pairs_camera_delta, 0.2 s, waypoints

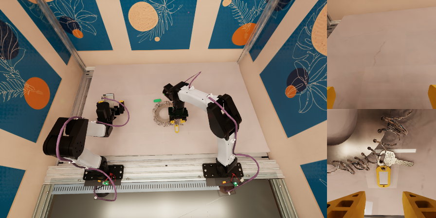R 78 70 871, 1 66 75, 100 -2 1, 36. L -309 -41 917, -12 -61 78, 99 -3 12, 93. Camera 849, -1 -50 -87

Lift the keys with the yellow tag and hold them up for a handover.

R: position x=+3 y=+4 z=-3 rotation rx=-1.2 ry=+0.9 rz=-0.5 grip=-1 | L: position x=+0 y=+0 z=+0
